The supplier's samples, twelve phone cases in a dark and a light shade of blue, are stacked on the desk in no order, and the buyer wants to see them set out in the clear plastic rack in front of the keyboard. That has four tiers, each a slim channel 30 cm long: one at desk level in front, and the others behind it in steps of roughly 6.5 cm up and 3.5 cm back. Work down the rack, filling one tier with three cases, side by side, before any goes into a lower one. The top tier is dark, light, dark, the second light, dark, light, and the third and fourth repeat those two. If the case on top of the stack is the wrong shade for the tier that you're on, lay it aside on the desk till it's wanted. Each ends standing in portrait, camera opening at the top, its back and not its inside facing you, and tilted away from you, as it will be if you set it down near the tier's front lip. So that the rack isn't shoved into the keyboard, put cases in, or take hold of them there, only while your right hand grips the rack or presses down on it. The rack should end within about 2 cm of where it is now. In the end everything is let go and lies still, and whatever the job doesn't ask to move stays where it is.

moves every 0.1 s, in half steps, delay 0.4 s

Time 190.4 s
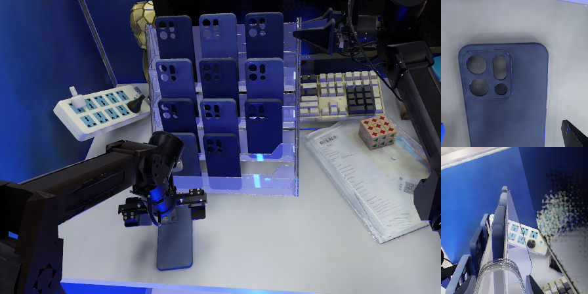C548 R518614426401495515513530594041 L447682369500599516600499506087

hold
hold
hold
L502510500
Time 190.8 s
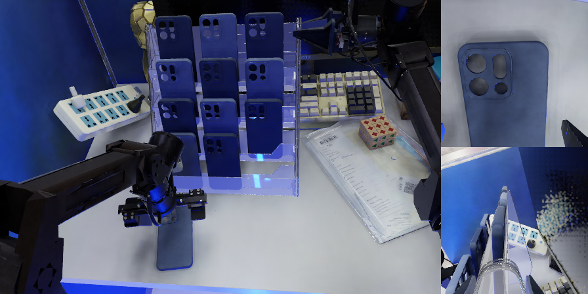C548 R518614426401495515513530594041 L447682368501599515600499506087

L502520500500498500500
L502518500
L502518500
L502516502
L502518502
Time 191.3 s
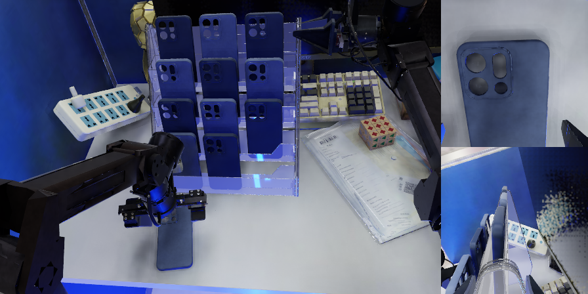C548 R518614426401495515513530594041 L447683368501599514600499505087

L502516502
L500518500
L500514500
L502512500
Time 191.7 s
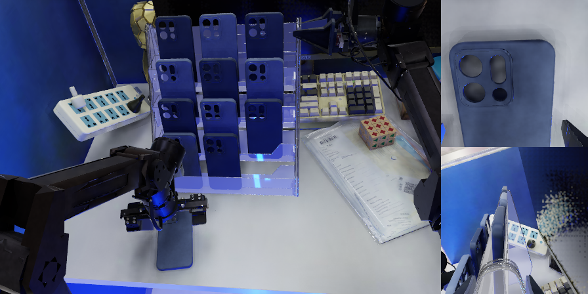C548 R518614426401495515513530594041 L447687368501599514600499506087

L502506502
L500504500
L500502500500498500471
L502502500500498500471
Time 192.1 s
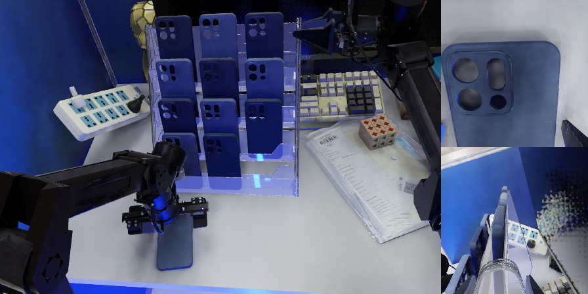C548 R518614426401495515513530594041 L446689368501599514600499506087

L502502500500498500483
L500502500500498500488
L500502500500498500488
L500502502500498500488
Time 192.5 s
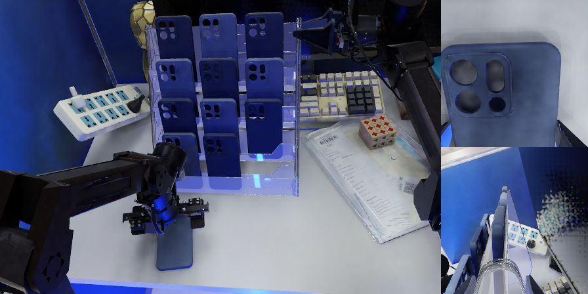C548 R518614426401495515513530594041 L447690368501599514600499506073

L502490502
L504478502
L510462503510502499490
L516448504518504500490
L531438513530504501490
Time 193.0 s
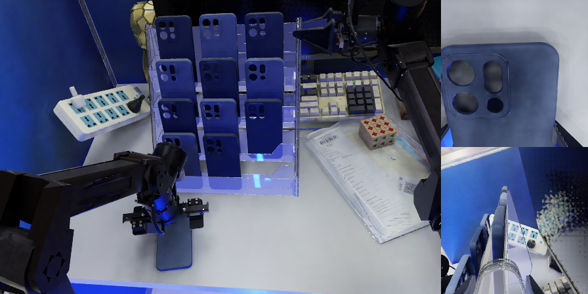C548 R518614426401495515513530594041 L447690368501599514600499507071

L542434516536504501490
L552434523540504500490
L555434527542502500490
L559438529544502500490
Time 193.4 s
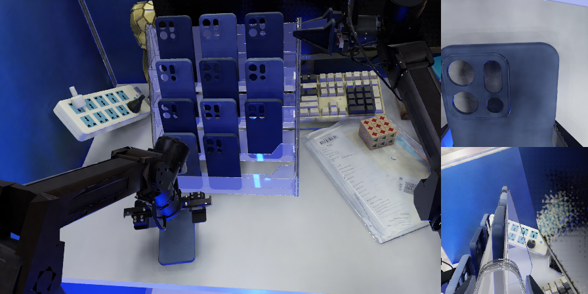C548 R518614426401495515513530594041 L450682369501598521600497506071

L559438533546502498490
L562442534544502498490
L564442536546500500490
L564442536544500500490
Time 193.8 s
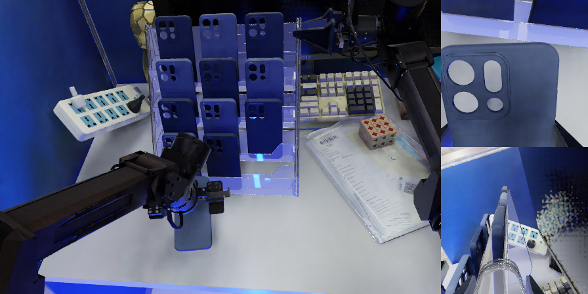C548 R518614426401495515513530594041 L461670372503590544600496501071

L562444538544500498490
L541458530532500497490
L539460530534500499490
L547458534540502500490
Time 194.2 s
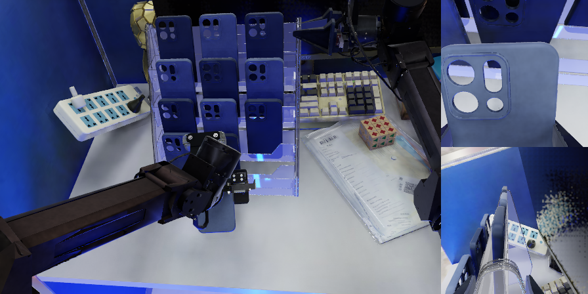C548 R518614426401495515513530594041 L473661377505576565600496497071

L551456533546504500490
L543460532546502500490
L533464529546502500490
L527466526546502500490
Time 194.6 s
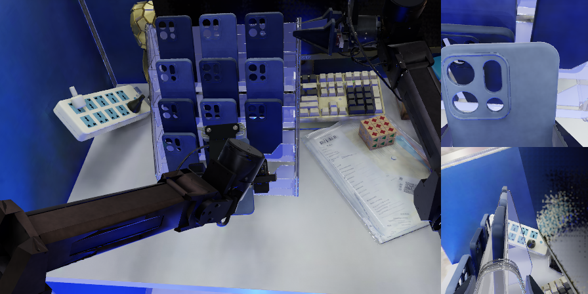C548 R518614426401495515513530594041 L483654381507560579600495495071

L522468524548502497490
L520468522548504497490
L511472513532502497490
L509472511530502497490
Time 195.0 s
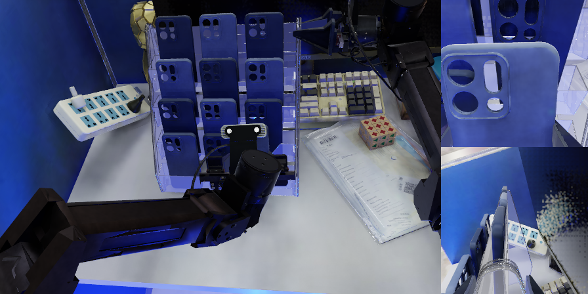C548 R518614426401495515513530594041 L491650386509538592600497491071

L509478513530500499490
L509484513530502499490
L507478511526502498490
L507480513522502498490
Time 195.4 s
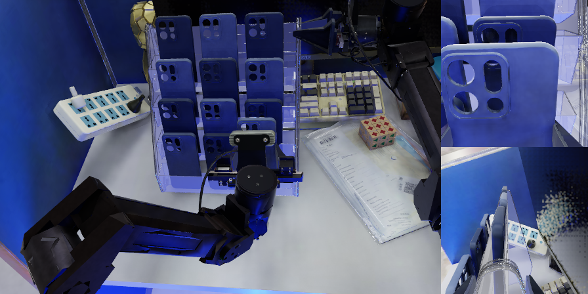C548 R518614426401495515513530594041 L494647388512516598599498488071

L505484516520502498490
L505484512516502498490
L502484504510502499490
L502484500506502499490
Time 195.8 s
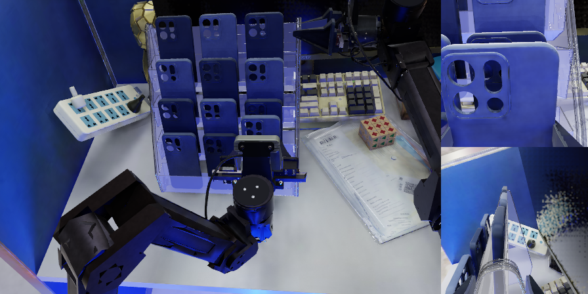C548 R518614426401495515513530594041 L496646390513502599599500487071

L502488500
L502488500
L502488500
L500490502
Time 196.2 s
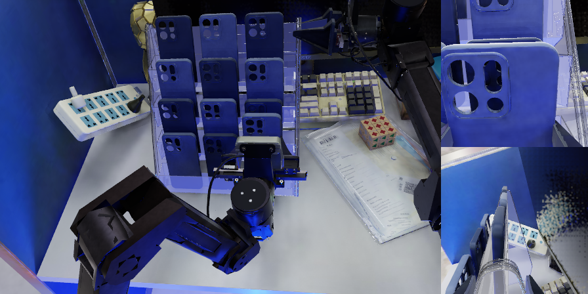C548 R518614426401495515513530594041 L497646391513496599599501487071

L500492500
L500494500
L500494500
hold
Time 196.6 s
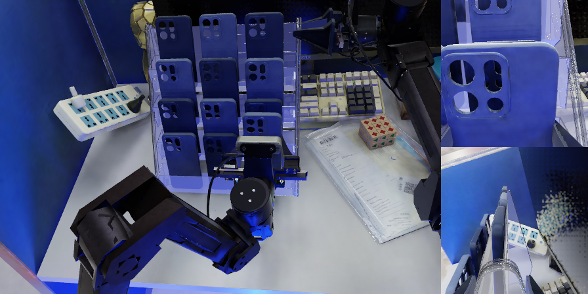C548 R518614426401495515513530594041 L497645391514495599599501487071

hold
hold
hold
L500528502496500500490
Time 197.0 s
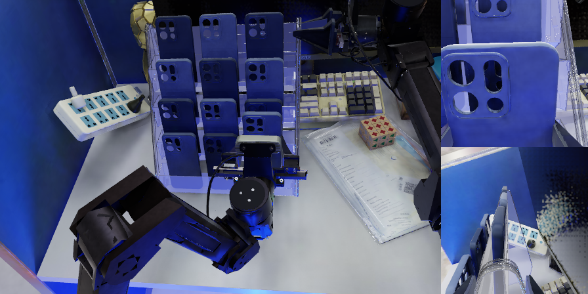C548 R518614426401495515513530594041 L497645391514494599599501486071

L500554504492500501490
L500548504492500501490
L500546502492500501490
L500546502492500501490
L498552502490500501490
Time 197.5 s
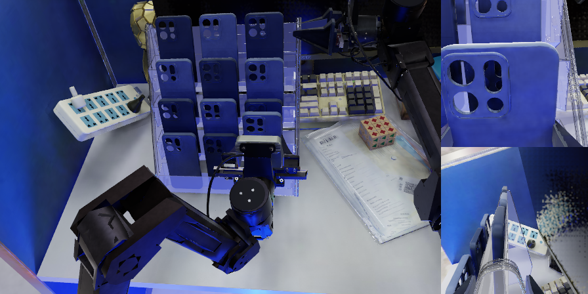C548 R518614426401495515513530594041 L497646392514495599599501486071

L498538502492500499490
L498534502494498501490
L498534502494498501490
L498530500494498501490
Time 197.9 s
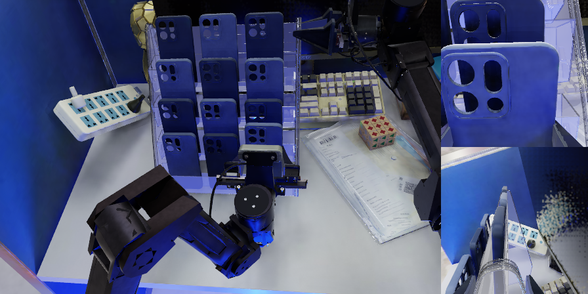C548 R518614426401495515513530594041 L497654392514499599599501486071

L498524500
L498524500494500501490
L498524500
L498524502
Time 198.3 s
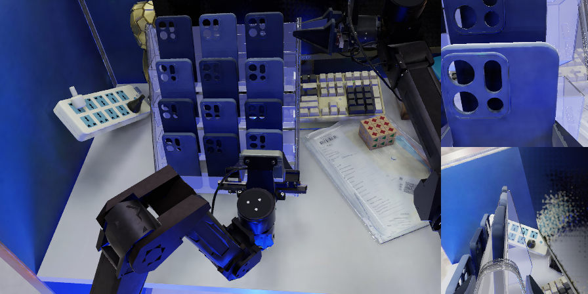C548 R518614426401495515513530594041 L497659393514502599599501486071

L496522500
L498514500
L498510500498498500514
L498510500498498500509
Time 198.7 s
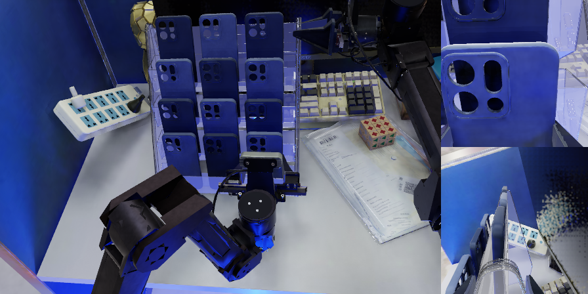C548 R518614426401495515513530594041 L497662393514504599599500486071

L498510500498500500505
L498512498
L496510498
L496506500
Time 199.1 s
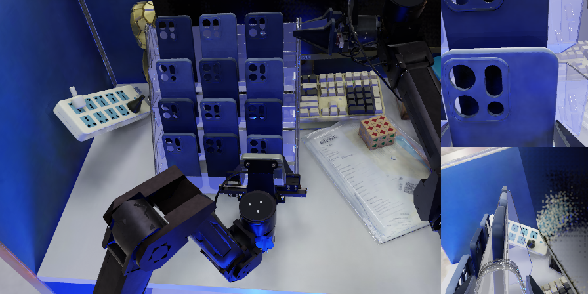C548 R518614426401495515513530594041 L498663393514504599599501486077

hold
hold
hold
hold
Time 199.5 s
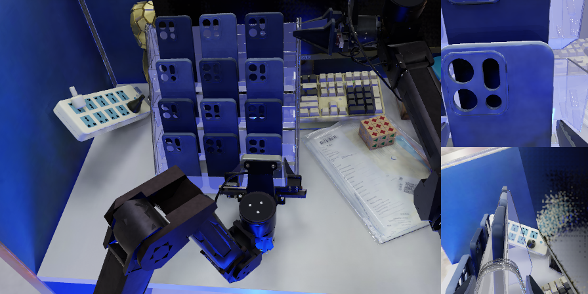C548 R518614426401495515513530594041 L497664393514505599599501486079

R500500500500500500524 L499500488
R500500500500500500524 L498500476
R502496504502502502517 L497492464
R509490515502510504500 L496478460
R513488515504510504500 L494466462
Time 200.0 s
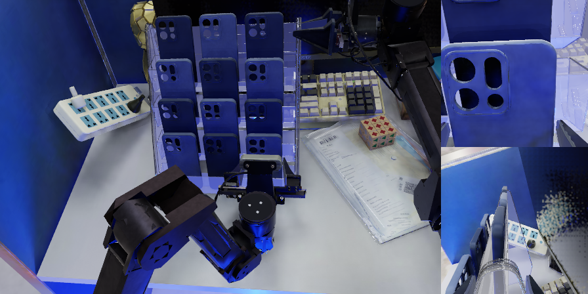C548 R518614426401495515513530594043 L497664393514505599599501486079

R513488511502508502500 L495460464
R524480504 L495454466
R530474501 L495456470
R530472497 L494468480
